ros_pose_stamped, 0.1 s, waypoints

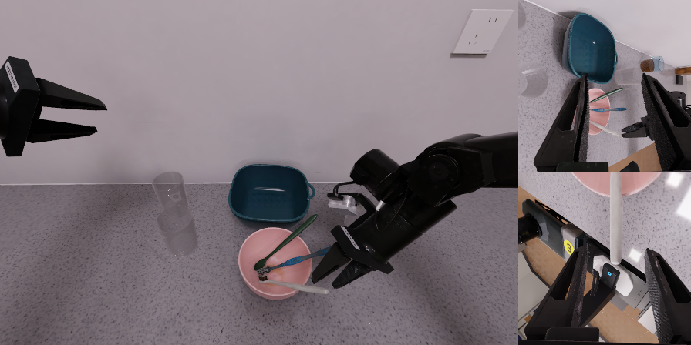R 288 -80 137, -20 61 -77, 9 -77 -63, 43. L 407 265 352, 70 -54 -46, 1 -64 76, 44. Camera 114 36 495, 77 -1 -64, -1 -100 0
right_pose: {position: {x: 0.2885, y: -0.0801, z: 0.1366}, orientation: {x: -0.937, y: -0.077, z: 0.081, w: 0.332}}
right_gripper: {position: 0.0435}
left_pose: {position: {x: 0.4074, y: 0.2650, z: 0.3516}, orientation: {x: 0.840, y: 0.163, z: 0.342, w: 0.389}}
left_gripper: {position: 0.0437}

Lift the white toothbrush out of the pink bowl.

right_pose: {position: {x: 0.2824, y: -0.0663, z: 0.1171}, orientation: {x: -0.938, y: -0.077, z: 0.084, w: 0.327}}
right_gripper: {position: 0.0430}
left_pose: {position: {x: 0.4071, y: 0.2641, z: 0.3523}, orientation: {x: 0.840, y: 0.163, z: 0.343, w: 0.389}}
left_gripper: {position: 0.0429}
